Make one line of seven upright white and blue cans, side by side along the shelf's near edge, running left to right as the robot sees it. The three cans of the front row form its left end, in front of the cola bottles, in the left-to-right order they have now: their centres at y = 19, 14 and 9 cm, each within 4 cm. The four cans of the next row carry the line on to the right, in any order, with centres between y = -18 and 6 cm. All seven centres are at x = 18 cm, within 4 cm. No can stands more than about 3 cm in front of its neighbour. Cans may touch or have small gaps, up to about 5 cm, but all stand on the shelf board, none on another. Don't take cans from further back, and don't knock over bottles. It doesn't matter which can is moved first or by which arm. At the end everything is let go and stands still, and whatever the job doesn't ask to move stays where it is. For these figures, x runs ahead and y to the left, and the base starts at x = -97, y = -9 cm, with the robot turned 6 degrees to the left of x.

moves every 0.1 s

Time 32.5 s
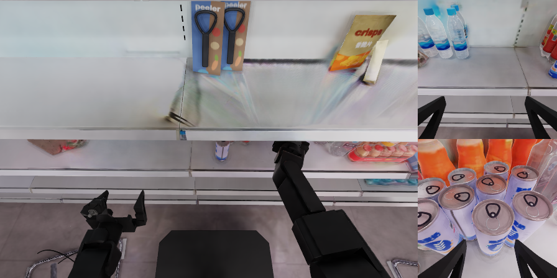C560 R576654343540547579589500455060e571608235 L437634284499535594600501501099e431588168

R507499512
R505501508
R502503503
R503502503
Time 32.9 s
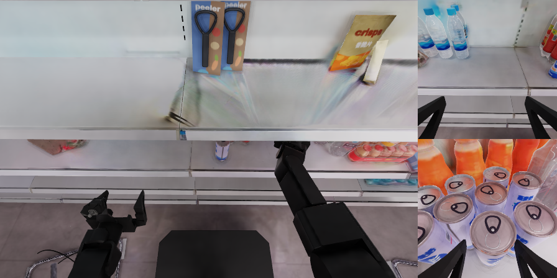C560 R578653347540546579589500455060e572607239 L437634284499535594600501501099e431588168

R503501505
R504500507
R504500508
R503501505
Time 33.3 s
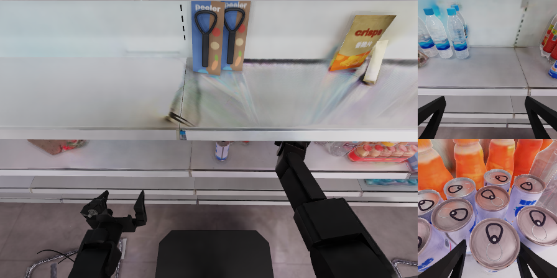C560 R579653349540546579589500455060e573607241 L437634284499535594600501501099e431588168

R502501501
R502501499
R501501499
R501501499
R501502499
R501501499
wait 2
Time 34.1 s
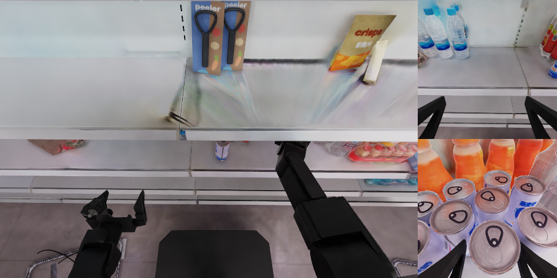C560 R579653350540546579589500455060e573607242 L437634284499535594600501501099e431588168

R500501499500500500471
R500501499500500500471
R499501499500500500481
R499501499500500500481
R499501499500500500481
R497499498
R496495497500498500490
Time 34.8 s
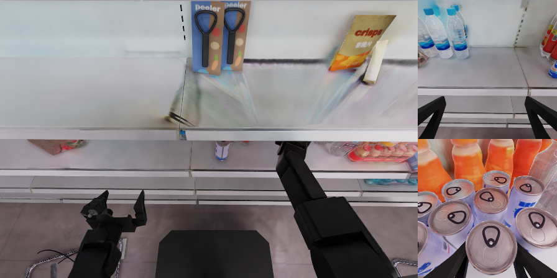C560 R580653350540547579589500455050e573607241 L437634284499535594600501501099e431588168

R490493494500495500490
R487494489501494500490
R480495486501490499490
R473494486501487499490
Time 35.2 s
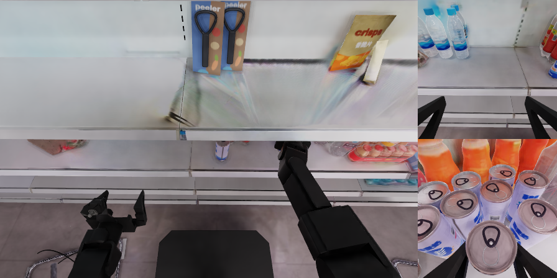C560 R575653345533549581593500462050e575607236 L437634284499535594600501501099e431588168

R469494486502484499490
R466494486502482499490
R466494487502481499490
R464494489502481499490
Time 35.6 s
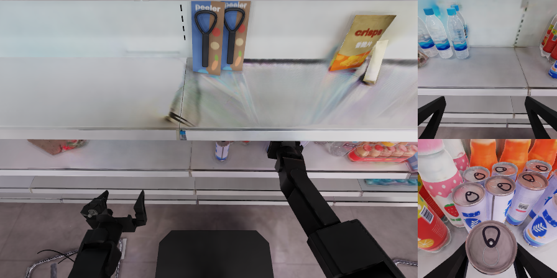C560 R563653340512548587599500486050e580606230 L437634284499535594600501501099e431588168

R465494490502482499490
R464494492502481500490
R463494492502481500490
R465494492502482500490
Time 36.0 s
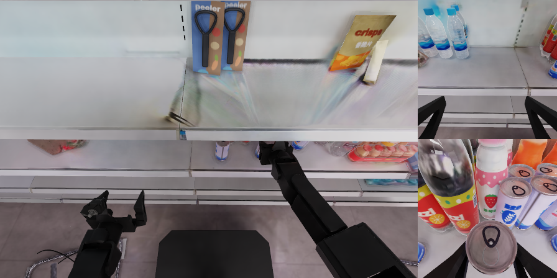C560 R551653338492548587600500509050e585605229 L437634284499535594600501501099e431588168

R463494493502482500490
R463494495502481500490
R462495497501481500490
R465495502501483499490
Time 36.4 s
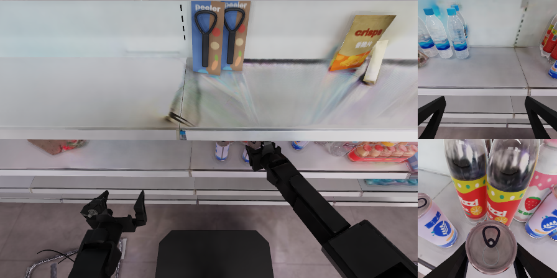C560 R535653333467548581593501537050e588603232 L437634284499535594600501501099e431588168

R476494505502489500490
R482495506502492499490
R483497506502492499490
R481496507502492500490
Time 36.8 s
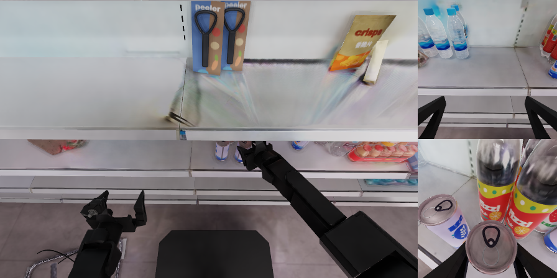C560 R528653334458548577588501548050e589603236 L437634284499535594600501501099e431588168

R485496507502494500490
R487497506502496500490
R486496505502497500490e492502506
R486496505502497500490
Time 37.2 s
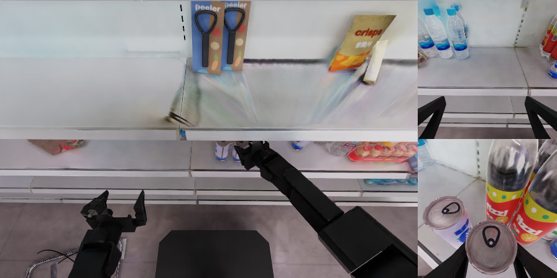C560 R526653334454548575585499552050e589602239 L437634284499535594600501501099e431588168

R486497505501497501490
R487498504
R491498504
R493500503
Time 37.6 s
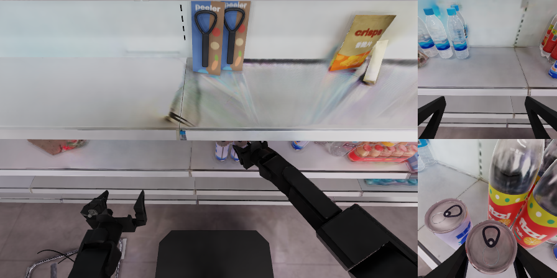C560 R525653335453547574584500553050e588602240 L437634284499535594600501501099e431588168

R493502503
R493501502
R493501501
R493501501
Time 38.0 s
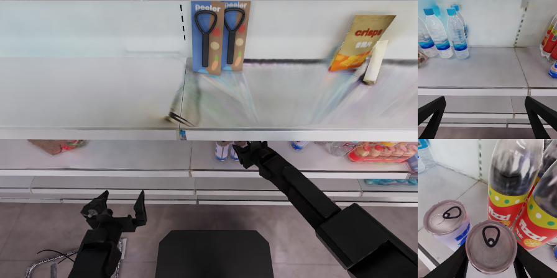C560 R524653336453546575584500553050e588602240 L437634284499535594600501501099e431588168

R493501501
R493501501
R493501500
R494501500
R495501499
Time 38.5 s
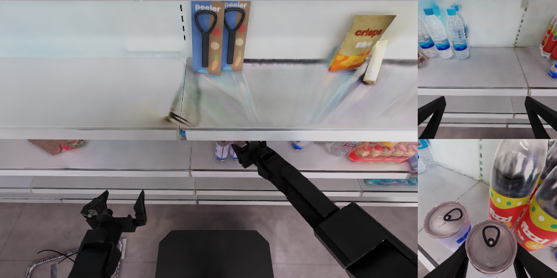C560 R523653336452546575584500554050e587602241 L437634284499535594600501501099e431588168

R497501499
R498501499
hold
hold
R499501499500500500514
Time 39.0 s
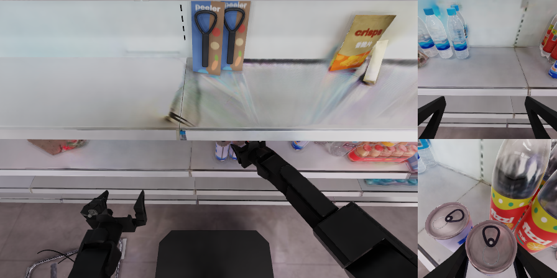C560 R523653336452546575584500554050e587603241 L437634284499535594600501501099e431588168

R499501499500500500510
R500501499500500500508
R501499501
R502498501
R502498501
R507498495
R512500488
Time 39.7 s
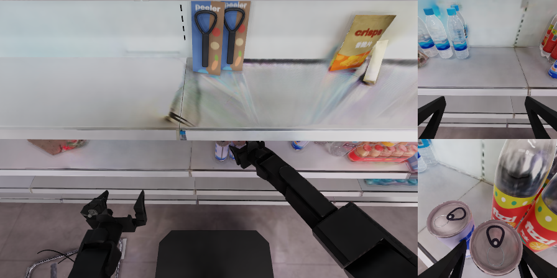C560 R522654335452546574584500554059e587603240 L437634284499535594600501501099e431588168

R514500483
R519503479
R528503481499502499509
R535500484500503500509
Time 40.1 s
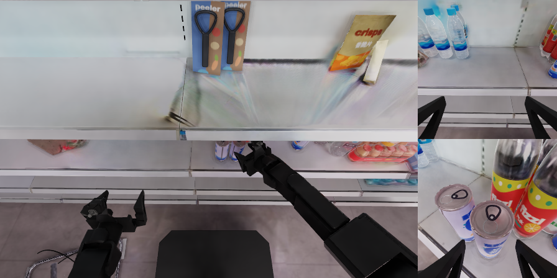C560 R528654329452547574584499554065e591601234 L437634284499535594600501501099e431588168

R541499488500506500505
R544501490499509499500
R538500492500509500500
R537499492500510501500
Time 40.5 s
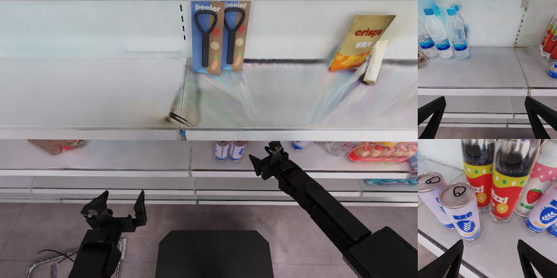C560 R543654326461547579589499545067e597599227 L437634284499535594600501501099e431588168

R540500493499511501500
R543500493500511500500
R529500494500507499500
R528500494499507500500
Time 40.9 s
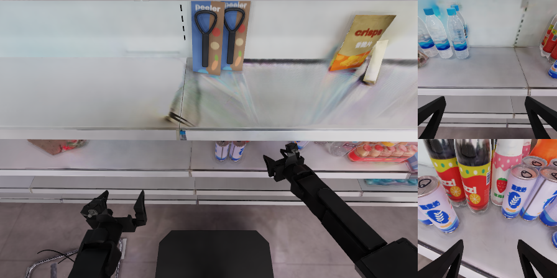C560 R555654325471547584594499533067e600598222 L437634284499535594600501501099e431588168

R533498494500509501500
R543500493500511499500
R530501493499507499500
R528500494499507500500
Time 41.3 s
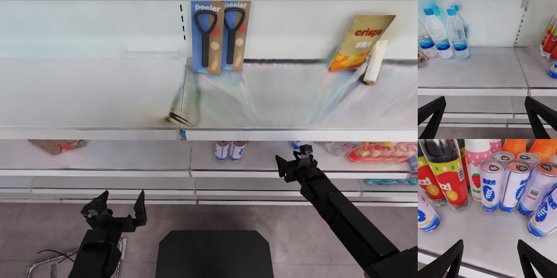C560 R567654324481547586598499522067e602597218 L437634284499535594600501501099e431588168

R534499495500510501500
R543501493500511500500
R544502491499511499500
R543501492499511499500e502497486
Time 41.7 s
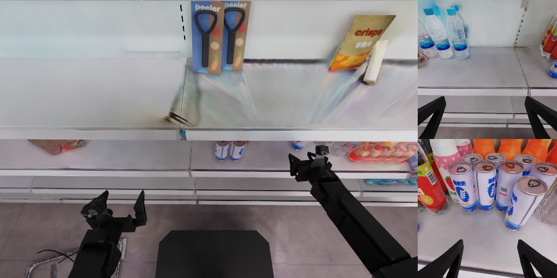C560 R580653323493545589600500508067e603596215 L437634284499535594600501501099e431588168

R532501492499508500500e501498488
R528503494499507500500
R525504494499507500500
R519505494499505500500
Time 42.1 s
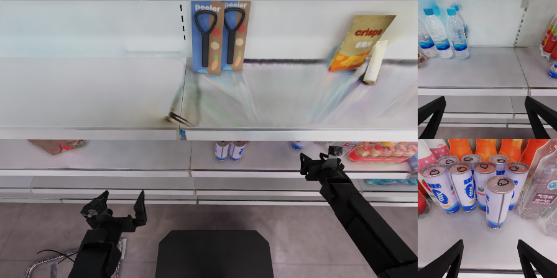C560 R589652323501545589600499500067e603595213 L437634284499535594600501501099e431588168

R512504499499503500500
R510504504498503500500
R508502505
R506499509
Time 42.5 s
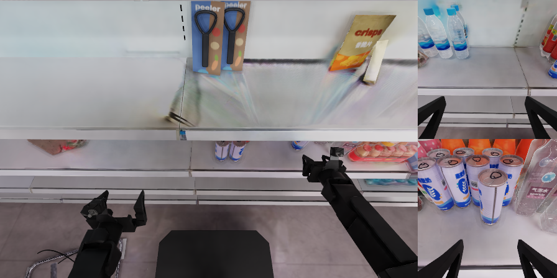C560 R591655322502548588600499498067e603595213 L437634284499535594600501501099e431588168

R505496512
R505496513
R504498511
R504499511
